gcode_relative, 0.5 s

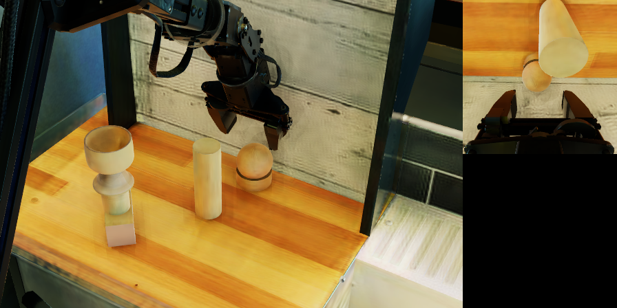R 452 90 74, 39 1 -92, -5 100 0, 55. Camera -100 -238 524, 67 43 -61, 54 -84 0

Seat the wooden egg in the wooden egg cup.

G91 G1 X-0.5 Y-0.5 Z-13.8 A0.0 B0.0 C0.0 S56.0
